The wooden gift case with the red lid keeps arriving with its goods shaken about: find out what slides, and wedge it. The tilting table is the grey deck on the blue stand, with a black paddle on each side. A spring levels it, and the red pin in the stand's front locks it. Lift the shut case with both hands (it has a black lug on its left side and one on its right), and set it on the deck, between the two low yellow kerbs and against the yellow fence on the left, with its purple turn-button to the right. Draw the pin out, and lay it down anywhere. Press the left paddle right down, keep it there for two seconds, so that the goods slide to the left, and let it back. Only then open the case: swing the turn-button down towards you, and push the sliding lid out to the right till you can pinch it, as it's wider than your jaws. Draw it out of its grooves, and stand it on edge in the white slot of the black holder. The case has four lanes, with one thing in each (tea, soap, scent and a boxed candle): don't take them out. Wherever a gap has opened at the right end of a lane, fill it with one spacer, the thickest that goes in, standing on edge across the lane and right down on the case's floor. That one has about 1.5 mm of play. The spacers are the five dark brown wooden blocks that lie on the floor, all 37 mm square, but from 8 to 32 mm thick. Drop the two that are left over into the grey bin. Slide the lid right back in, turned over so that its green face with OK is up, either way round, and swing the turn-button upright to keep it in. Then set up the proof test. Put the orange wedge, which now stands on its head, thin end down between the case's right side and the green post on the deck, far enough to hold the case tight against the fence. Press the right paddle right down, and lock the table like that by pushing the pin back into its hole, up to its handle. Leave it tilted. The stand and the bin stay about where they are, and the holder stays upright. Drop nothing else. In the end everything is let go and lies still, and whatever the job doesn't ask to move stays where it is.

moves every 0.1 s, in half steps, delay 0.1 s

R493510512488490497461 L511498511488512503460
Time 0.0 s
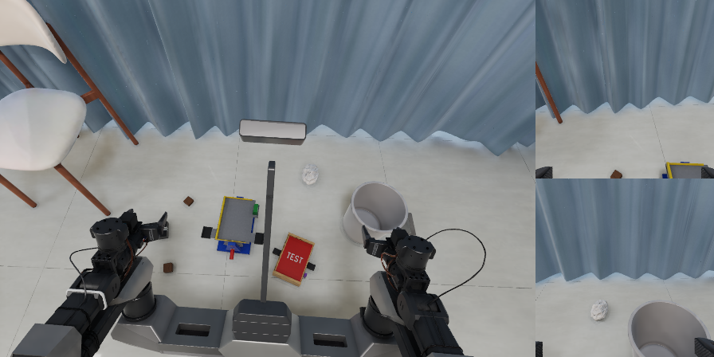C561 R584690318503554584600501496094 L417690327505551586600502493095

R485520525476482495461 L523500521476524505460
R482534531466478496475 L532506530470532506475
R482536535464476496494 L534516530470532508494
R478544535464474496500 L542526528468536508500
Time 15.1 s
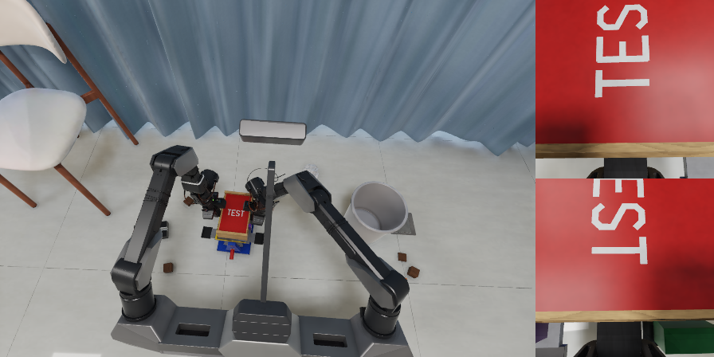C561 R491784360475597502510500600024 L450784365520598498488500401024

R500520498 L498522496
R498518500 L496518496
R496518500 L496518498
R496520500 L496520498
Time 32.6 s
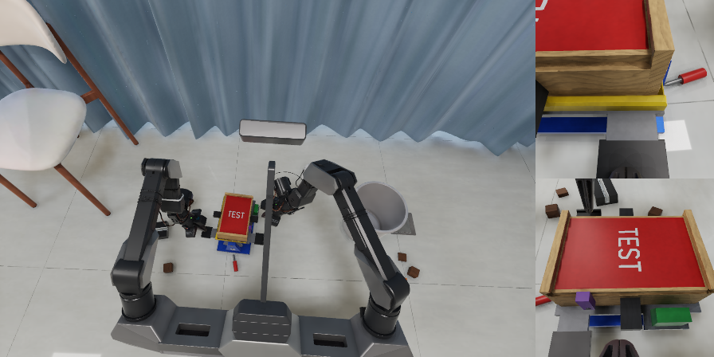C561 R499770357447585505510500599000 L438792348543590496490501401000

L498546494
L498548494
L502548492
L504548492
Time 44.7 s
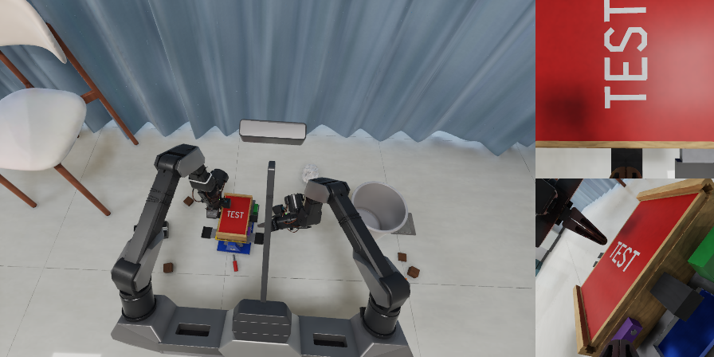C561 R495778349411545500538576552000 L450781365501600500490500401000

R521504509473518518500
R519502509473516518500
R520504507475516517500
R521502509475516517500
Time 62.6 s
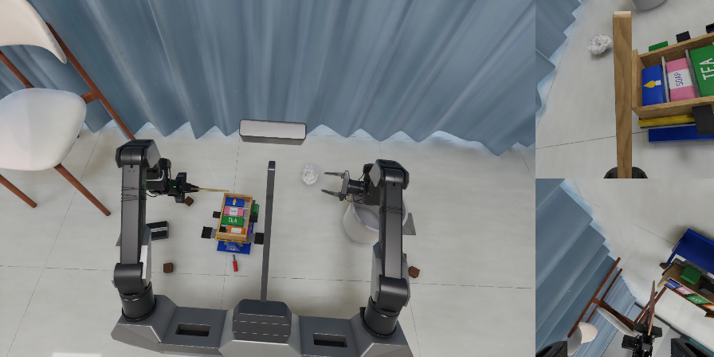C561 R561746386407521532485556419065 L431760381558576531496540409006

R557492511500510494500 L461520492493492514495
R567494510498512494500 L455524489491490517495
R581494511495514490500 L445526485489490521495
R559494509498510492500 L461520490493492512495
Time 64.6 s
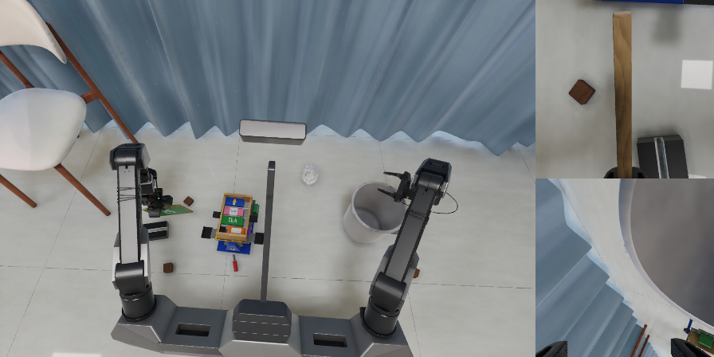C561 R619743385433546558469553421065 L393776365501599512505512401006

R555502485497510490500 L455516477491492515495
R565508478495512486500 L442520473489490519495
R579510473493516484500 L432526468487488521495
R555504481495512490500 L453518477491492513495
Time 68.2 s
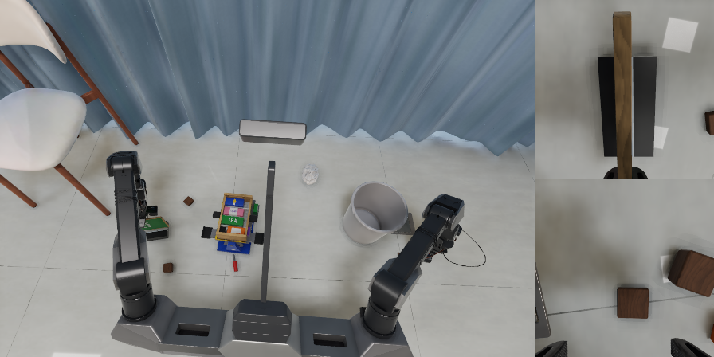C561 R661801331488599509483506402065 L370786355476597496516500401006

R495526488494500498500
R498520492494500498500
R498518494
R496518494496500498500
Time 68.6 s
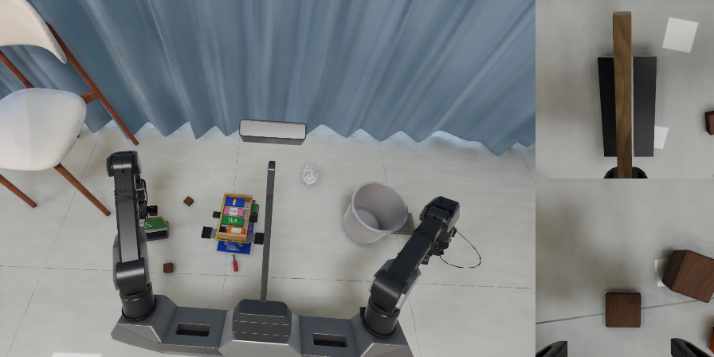C561 R660805329490599505483503401065 L370786355476597496516500401006

R498518492496500496500
R498516494496500496500
R498510496
R498506498
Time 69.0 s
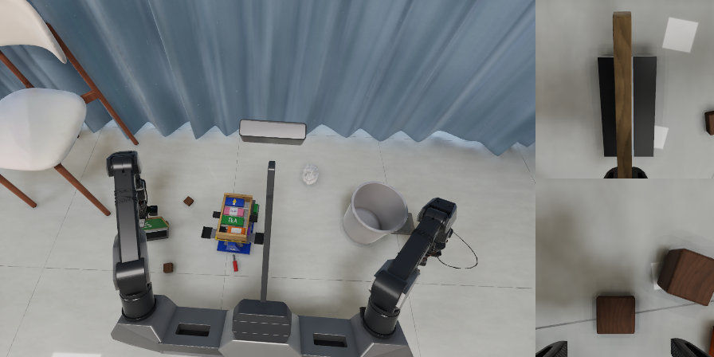C561 R660808328492600502483501401065 L370786355476597496516500401006

hold
hold
hold
R504522504500502500492 L498508500
R504538506500504500492 L498516498
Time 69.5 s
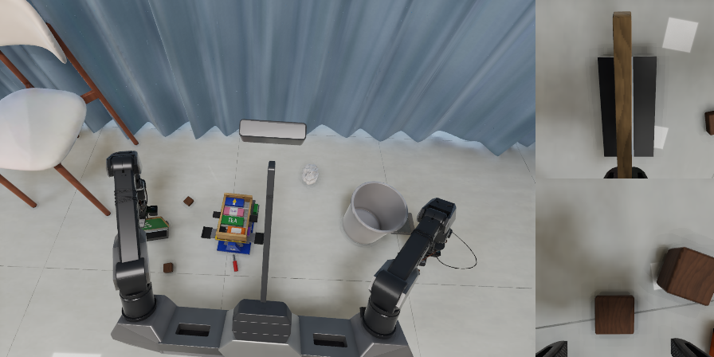C561 R660809328492600502483501402063 L370786355476597496516500401006

R500544502498502500495 L500520498
R496532496 L500514500
R496526496 L500516502
R498522498 L502520504
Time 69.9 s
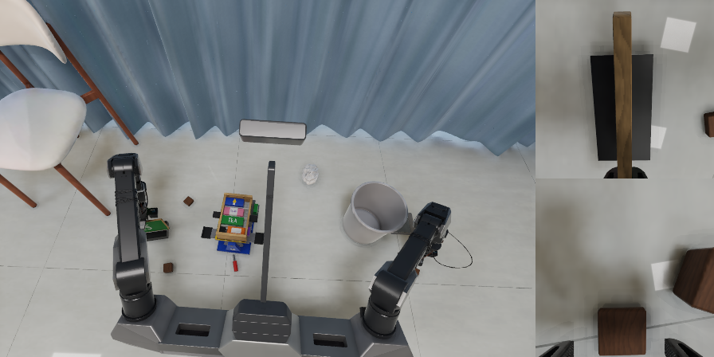C561 R660815329492600502482501402057 L370789354476597495516499401006

R498522498 L502520506
R496514496 L502514502
R496514496 L502516504
R498514498 L502522502
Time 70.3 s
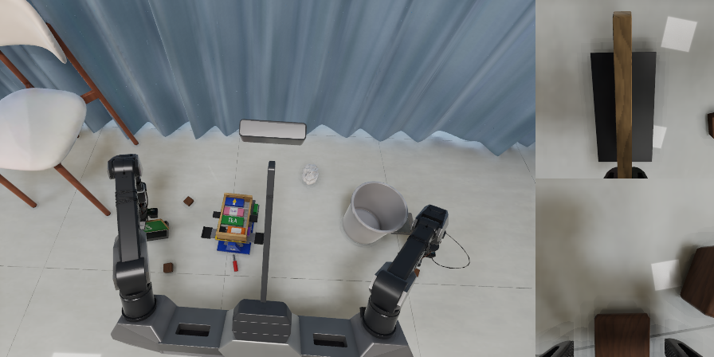C561 R660818329492600502482500402057 L369790354476597495517499401006

R498516498 L502526502
R498518496 L502532502
R498512496 L504532502
R498506496 L504532502
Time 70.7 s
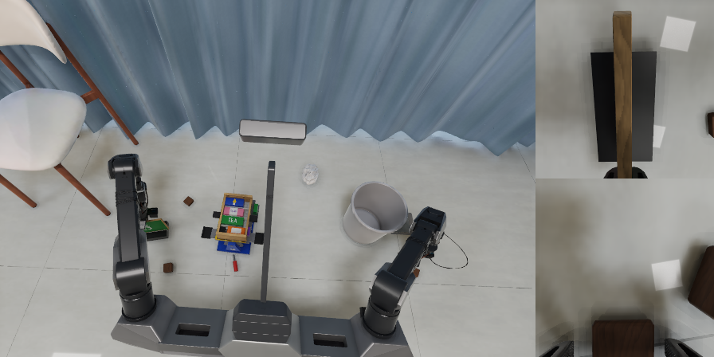C561 R660821330492600502482501402057 L369790354476597494517498401006

L504530500
L504530500
L504530500
L504530500
L504530500
L504530500
L504530500
L504530500
L504530500
L504530500
L504530500
L504530500
R500500500500500500460 L504530500502500500540
R500500500502500502460 L504530500504500500540
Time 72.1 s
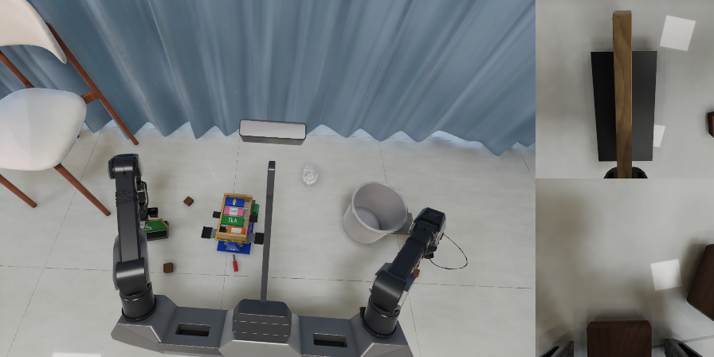C561 R660821329492600502482500402050 L369791355475597495517500401011

R500500500502500502460 L512504491498500498540
R500500500500500500465 L514474501500500498529
R500500500500500500465 L516452507500500498515
R500500500500500500465 L519440509500500500505
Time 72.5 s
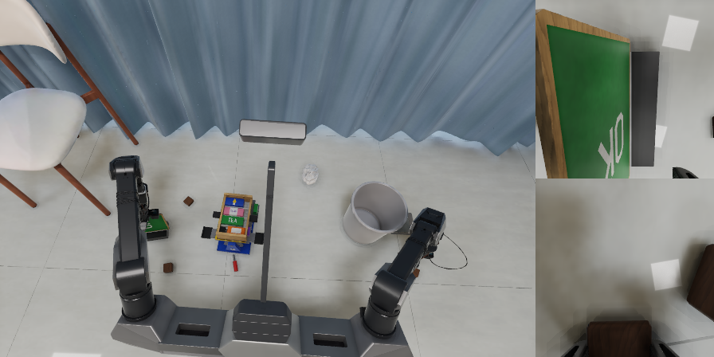C561 R660821329492600502482500402036 L369791354475597495517499401062

R500490500 L514456507506486504500
R500480500 L512478503513472509500
R500460502 L510494493513470509500
R506442506 L512498491512470507500
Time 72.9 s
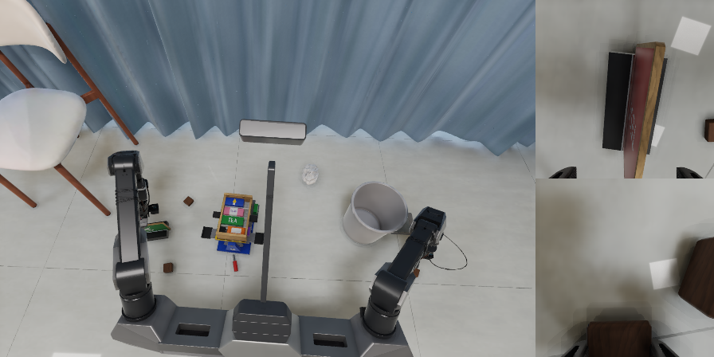C561 R659820328491600501481499402036 L371784355472596497531506405064

R505428518500500502490 L507500490513468509500
R499422526498500504490 L508500492513468509500
R498418530496500504490 L510502491510472507500
R498416528496500502490 L510504491508476508500
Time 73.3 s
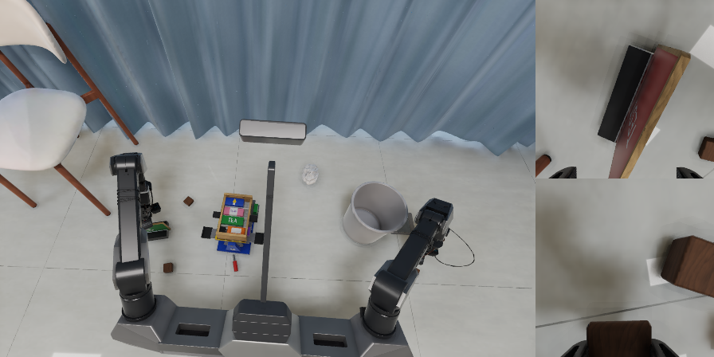C561 R658808330489599499481497402036 L371784353466594499552518417064

R501422526496500502490 L510504491506480506500
R501422522496500502490 L510504491506482504500
R501420520496500502490 L508504492508480506500
R501418518496500502490 L508506492508480506500
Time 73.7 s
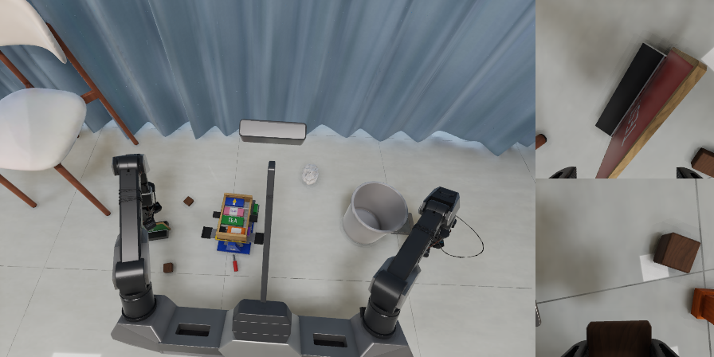C561 R657795333486599495481492402036 L372784352461592499564526428064

R501416520498500502490 L507508490508480506500
R497416518498500502490 L507508490510480505500
R497420516498500502490 L507506490508480504500
R493420518498500500490 L507508488508480504500
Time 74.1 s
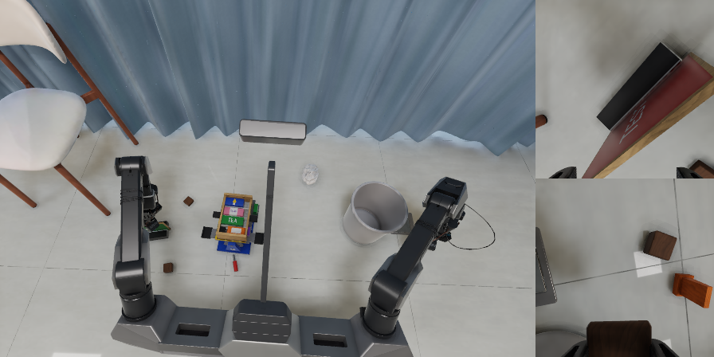C561 R656780335483598491481488402036 L372785351457590500573534441064

R489418519498502500490 L507508490508478506500
R487420519498500502490 L509508487508480506500
R483422521498500502490 L509508489508480506500
R477424525498500502490 L507508488510480505500
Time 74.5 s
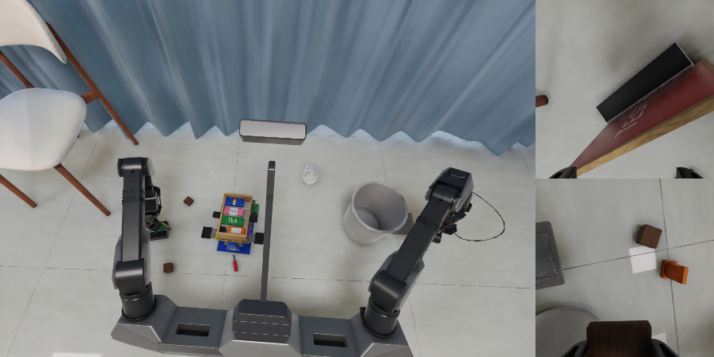C561 R653766337480597489480485403036 L373786350454589499580541457064

R474428530498498502490 L507510490508482506500
R464438536498498502490 L507510488508480506500
R456448545500498502490 L507510490510478503500
R450456545500496504490 L508510492510480503500
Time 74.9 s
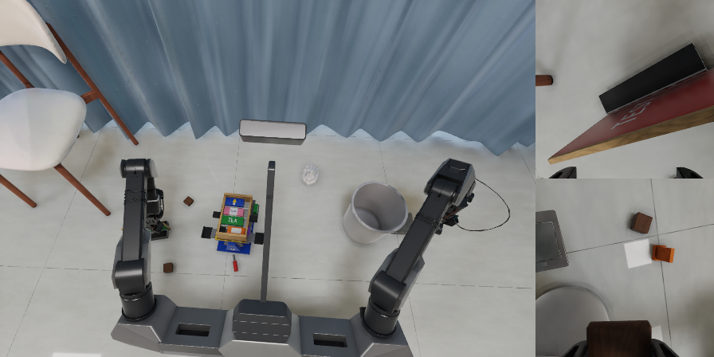C561 R647755341477596486480482404036 L373788348450587498584548474064

R447472547500496504490 L505510490510480505500
R441486551498496504490 L507510490510480505500
R439494550498494506490 L507510490510482505500
R439506548500494506490 L507510490510482505500
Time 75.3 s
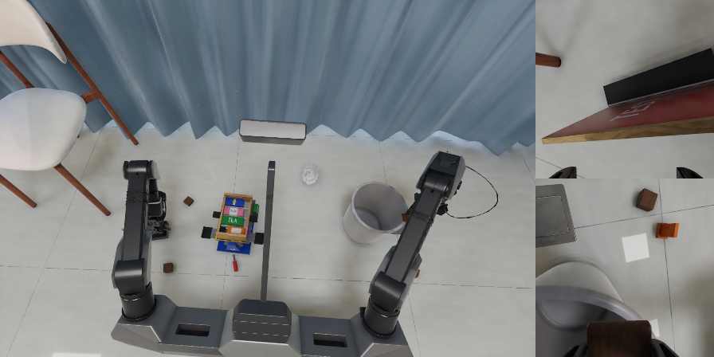C561 R636750350474595485481480404036 L373789346447585498585553492064

R438514544500496506490 L507512488510480505500
R438518542498496506490 L507512488508480506500
R461510526 L507514490512476507500
R484504509 L507516490516472507500
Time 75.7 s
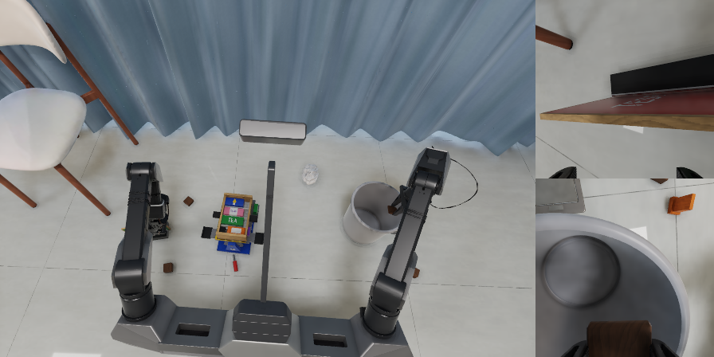C561 R625753358470594484484479404036 L374791343443582496582557510064

L507518488516472507500
L507518486517472509500
L507518486519472509500
L509520483519472509500
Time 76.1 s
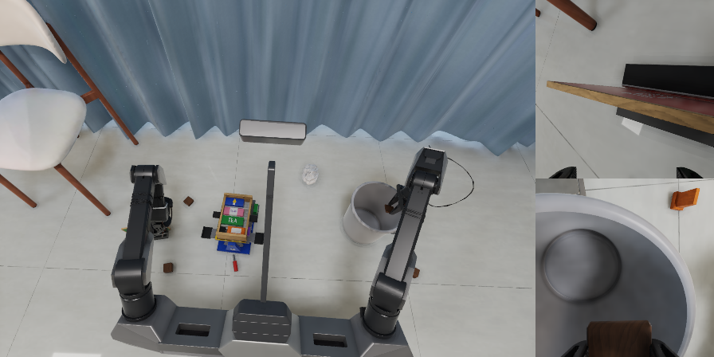C561 R624753359470594484485479404036 L374794341439579493573559536064

L507520484517472509500
L507520486517472509500
L507518486519472509500
L507520486519472509500
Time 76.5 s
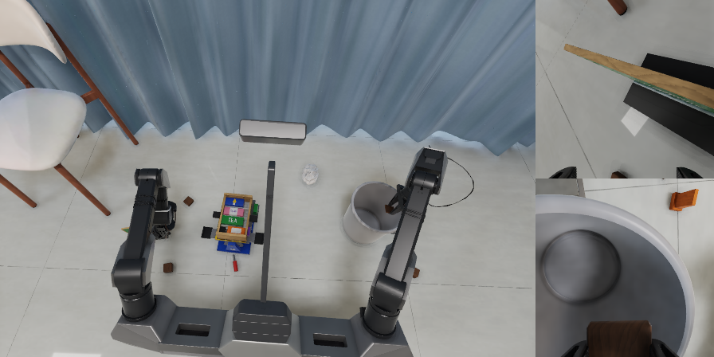C561 R624753359470594484485478404036 L375797338435576490558557559064

L507520484519472509500
L507520484519474509500
L507518484519474509500
L505518484519472509500
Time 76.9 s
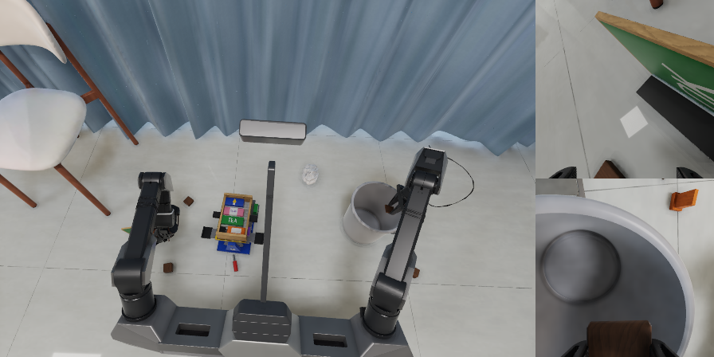C561 R624753359470594484485478404036 L375800334433573487539550578064

L505518484519472509500
L505520484519474511500
L505520484519474511500
L507520484521474509500
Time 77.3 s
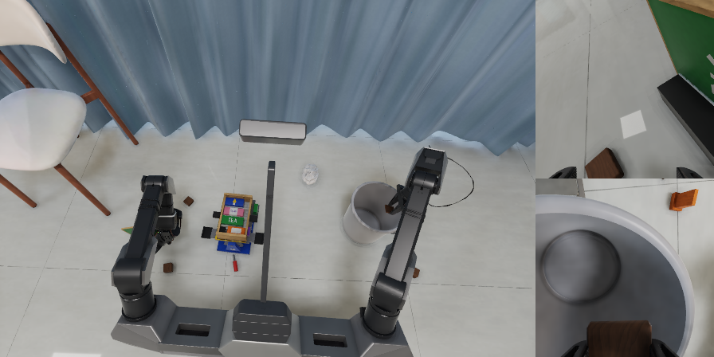C561 R624753359470594484485478404036 L375803331430570483517539591064

L505518484521474509500
L505516482519474511500
L505516482519474511500
L505518482521474509500
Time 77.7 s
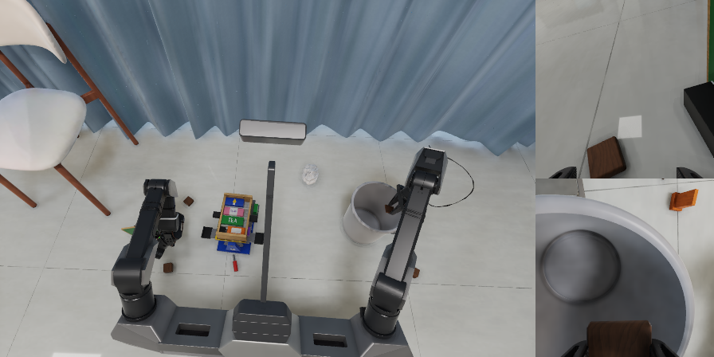C561 R624753359470594484485478404036 L376806327429567479494524597064

L503516484519476509500
L503514486514480507500
L503512490512484507500
L503510490512484507500
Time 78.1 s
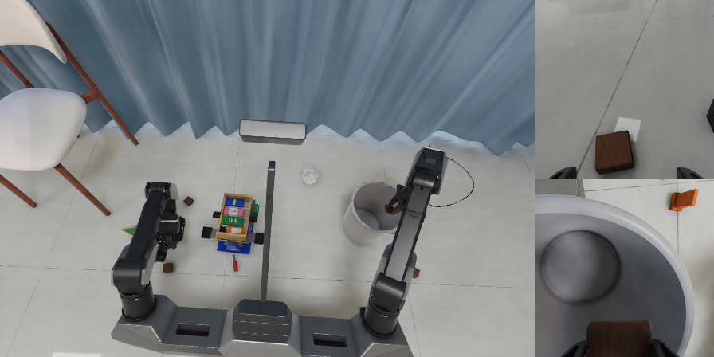C561 R624753359470594484485478404036 L376809324428565476476510597064

L503510488512484505500
L503510488512484505500
L504508492508490504500
L504504498
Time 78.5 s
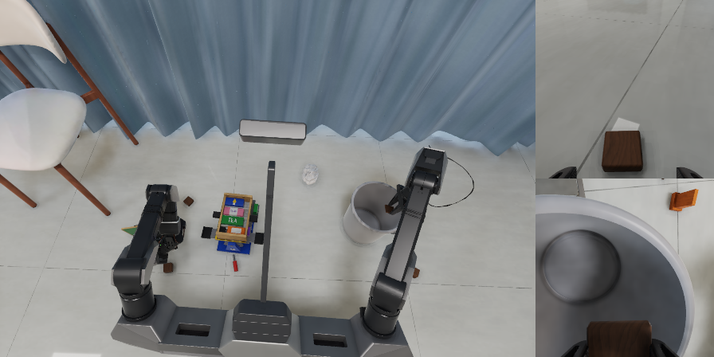C561 R624753359470594484485478404036 L376810322428564473465500594064

L504502500
L504502502
L504502502
L504502502
L502502502
L502500502
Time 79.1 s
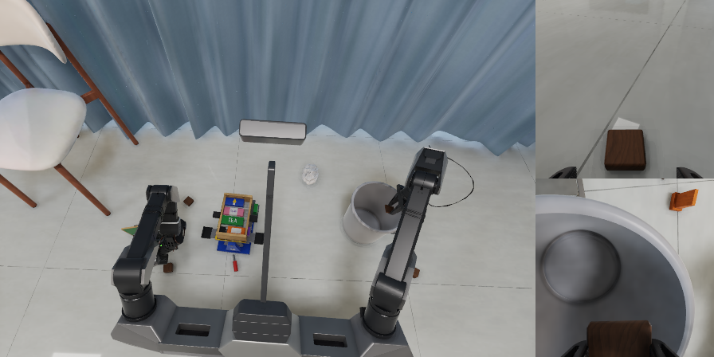C561 R624753359470594484485478404036 L376811321428564473464499593064

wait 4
R500500500500500500530 L492516496500498500491
R500500500500500500530 L484530493500498500491
R500500500500500500525 L481534487500498500495
R500500500500500500506 L485520485
L483514487
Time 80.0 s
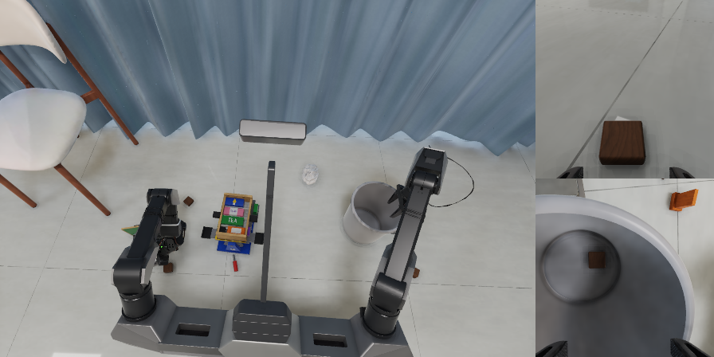C561 R624753359470594484485478404065 L375815321429565473464499593056

L483514491
L482514493
L488510493
L488508493
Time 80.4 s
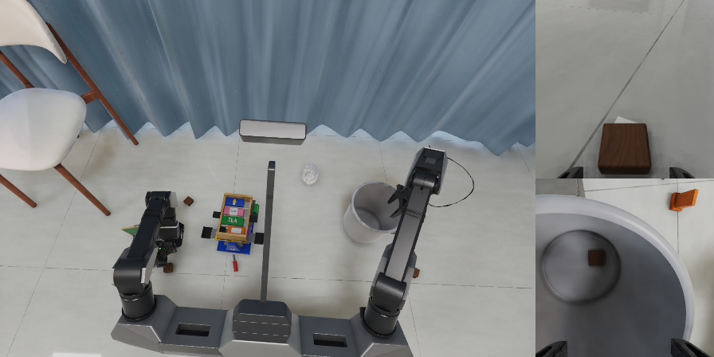C561 R624753359470594484485478404065 L373818320429565473464499593056

L488510493
L485510491
L485512491
L488508495
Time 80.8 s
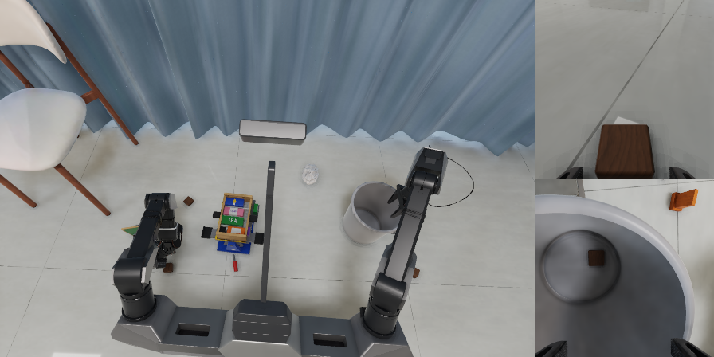C561 R624753359470594484485478404065 L371820319429565473464499593056

L492504496
L494500496
L496500496
L496500496
L496498496
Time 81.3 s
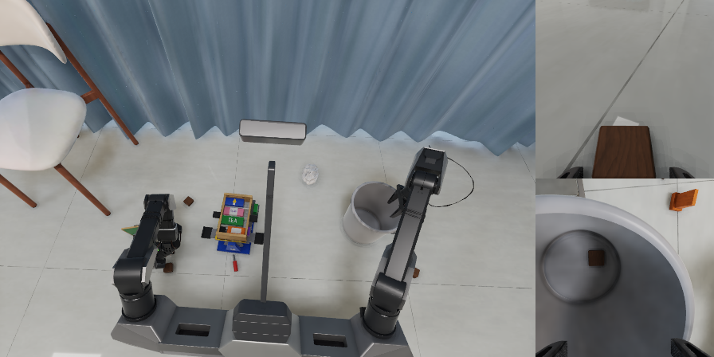C561 R624753359470594484485478404065 L370821319429565473464499593056

hold
hold
hold
hold
R527498486502504498500 L500500500500500500460
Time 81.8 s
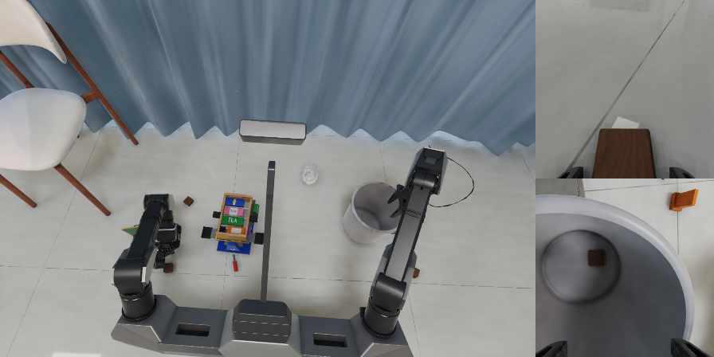C561 R624753359470594484485478404065 L370820319429565473464499593056

R555494475504506494500 L500500498500500500460
R549492479504506494500 L500498498500500500460
R547498473502508494500 L500498498498500500464
R552504467502508494500 L500500498498500500465
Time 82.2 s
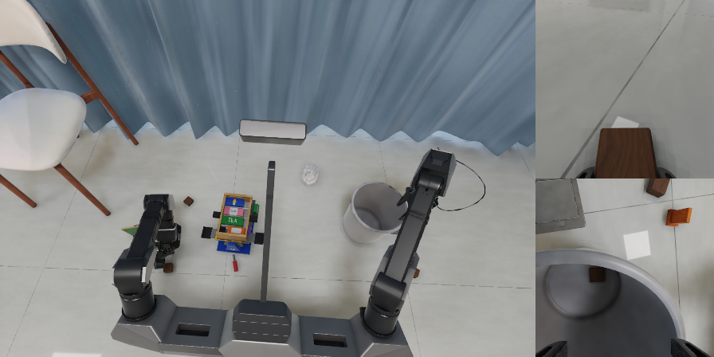C561 R632752355474595486481481404065 L370820319429565473464499593036

R564504458504510492500 L500500498500500500464
R542504470502508496500
R534518466500508494500
R538534464500508492500
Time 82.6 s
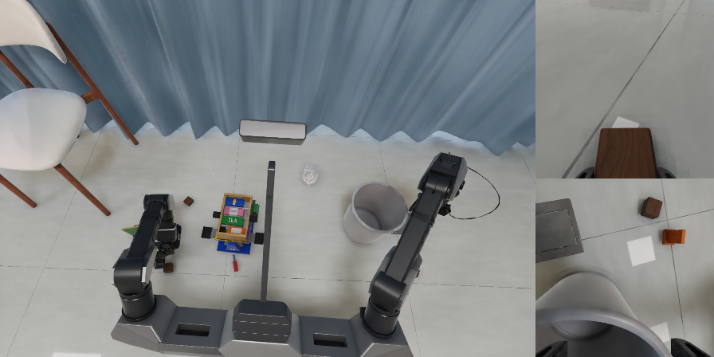C561 R642752350478597489475484404065 L370820319429565473464499593036

R545542451497510490500
R532530460498508492500
R522538465498508494500 L500494500
R520552465500508492500 L500488500
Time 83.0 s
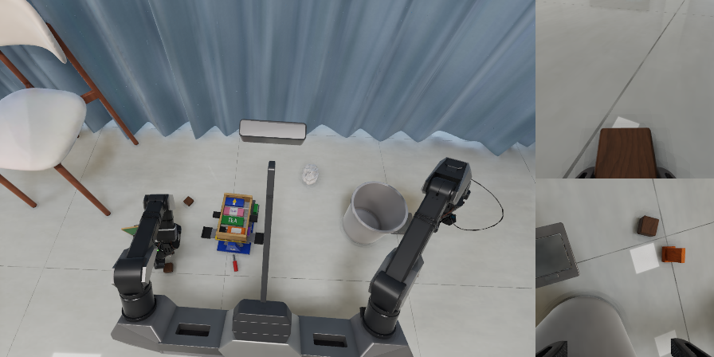C561 R649759343484598490470486406065 L370820319429565473464499593036

R524566459500508492500 L498484502
R512550463496506498500 L498488504
R512550465498506498500 L500480504
R516558465502506496500 L500470504
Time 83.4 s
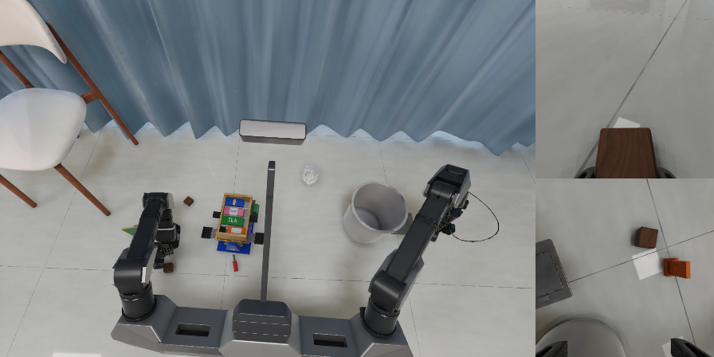C561 R653768338488599491466488407065 L370818318429564473464499593036

R518568457500506496500 L500462504
R508552461498506498500 L498472508
R510550461500506498500 L515482517502500496490
R518554459502504498500 L530488526502500492490
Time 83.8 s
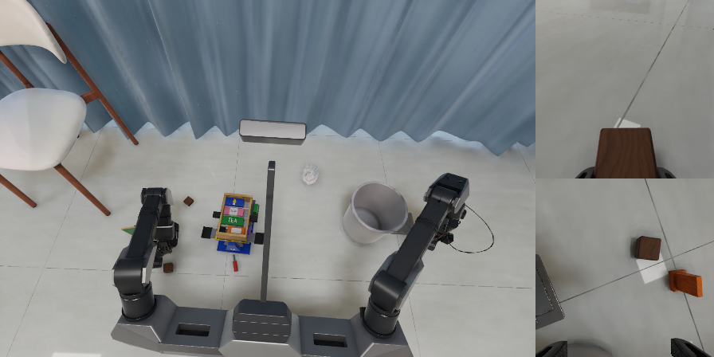C561 R657778333492599493462491408065 L370812318429565472464500593036

R521564453502506498500 L538486532501502490490
R510550459 L532492526504502492490
R510548457502504500500 L540488528503502490490
R518550457504504498500 L552484531501504484490
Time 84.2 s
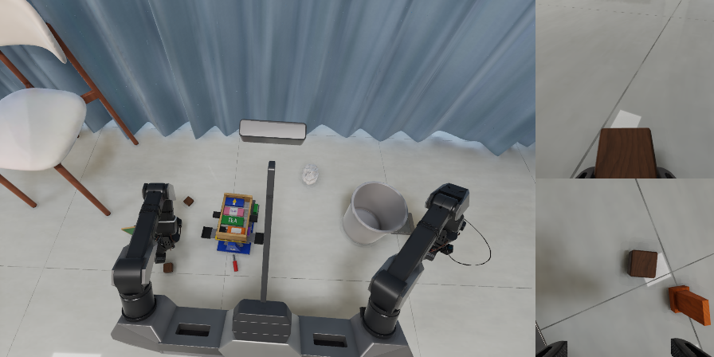C561 R661788326494600495460493409065 L375810322433569473464501593036

R523556447504506498500 L562482540503506480490
R509546453502506500500 L544486534503504486490
R507546454502506498500 L542484528503504486490
R509550453504506494500 L550482525503504480490
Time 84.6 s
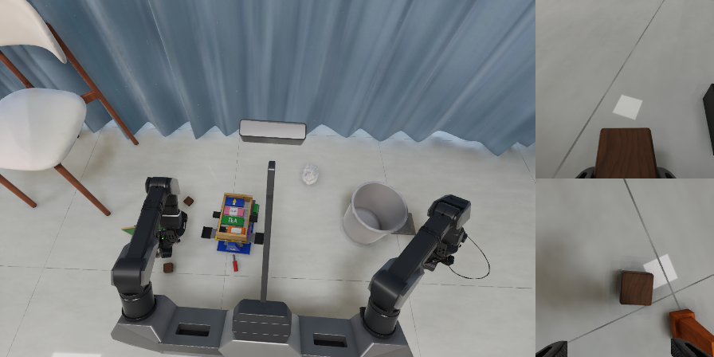C561 R665797319497600498458497409065 L384808327440576475466504594036

R511558441504508494500 L560480531503506476490
R499544446500508498500 L542484528503506486490
R494522466 L544480530505508482490
R495506488 L558476531504508472490
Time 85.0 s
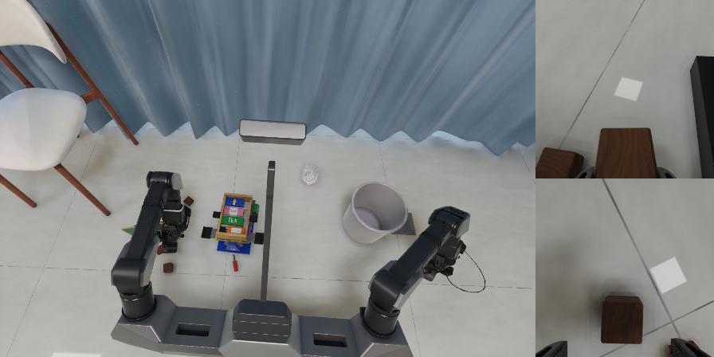C561 R667805312501600500454501411065 L392805331450584477469508595036

L550476529505506478490
L550472535509508479490
L558468535508508473490
L550470529507506478490
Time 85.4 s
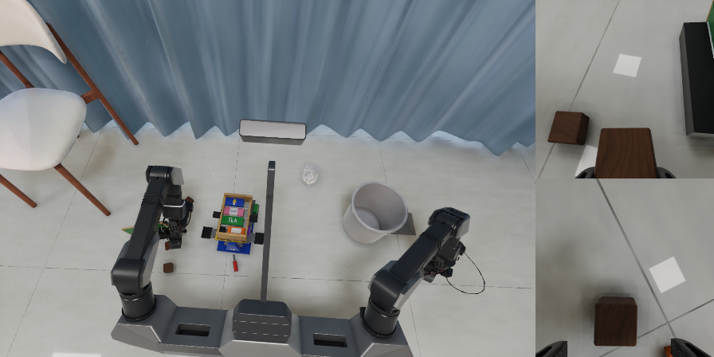C561 R666805311501600500454501411065 L402800336465592481475511596036

L548466533509508479490
L556462533509508475490
L554464529507506478490
L554462531509506477490
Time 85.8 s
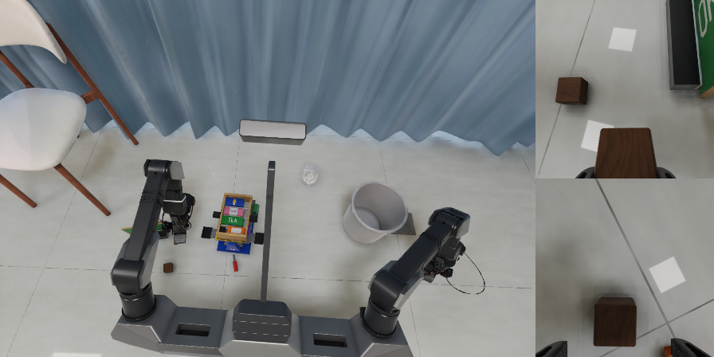C561 R666805311501600500454501411065 L412794341479597486481510598036

L560458529508508473490
L556458527509508477490
L556458529509506477490
L562456525508506473490
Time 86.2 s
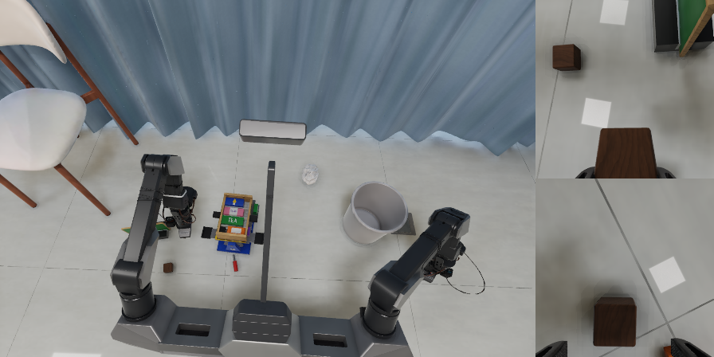C561 R666805311501600500454501411065 L422787345495599491486508599036

L559456523509506475490
L561456521507506478490
L567456522507506476490
L563458520507506476490
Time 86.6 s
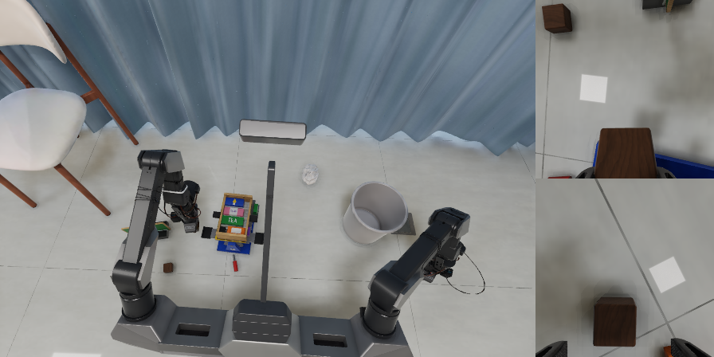C561 R666805311501600500454501411065 L433779349512599495491506599036

L565462516507506476490
L569464516505506474490
L567468514503506476490
L569474516503506476490
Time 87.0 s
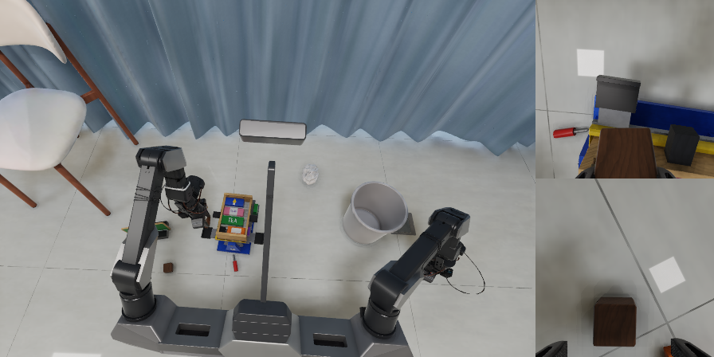C561 R666805311501600500454501411065 L445772351529596496496505600036

L577478522505506474490
L573482520505506476490
L573492516505506476490
L577502514503508476490
